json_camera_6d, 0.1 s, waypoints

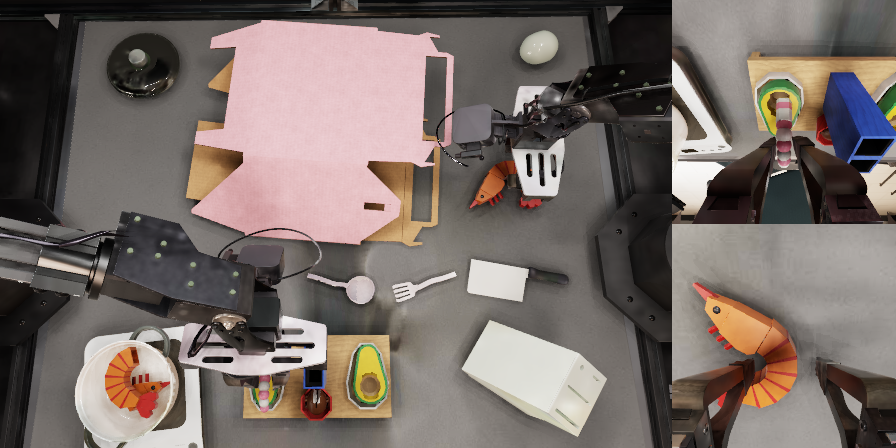R 260 -83 720, 0 23 97, 2 -97 23, 48. L -85 186 581, 1 57 82, 100 -1 -1, 13. Camera 698, -1 -24 -97
{"right": {"position": [0.260, -0.083, 0.720], "rotation": [-1.000, -0.023, 0.007, 0.024, -0.974, 0.225], "gripper": 0.048}, "left": {"position": [-0.085, 0.186, 0.581], "rotation": [-0.002, -0.820, 0.572, 1.000, -0.007, -0.007], "gripper": 0.013}}

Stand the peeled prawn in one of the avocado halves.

{"right": {"position": [0.264, -0.074, 0.726], "rotation": [-0.999, -0.029, 0.027, 0.035, -0.969, 0.246], "gripper": 0.048}, "left": {"position": [-0.091, 0.188, 0.590], "rotation": [0.004, -0.818, 0.575, 1.000, 0.002, -0.005], "gripper": 0.000}}
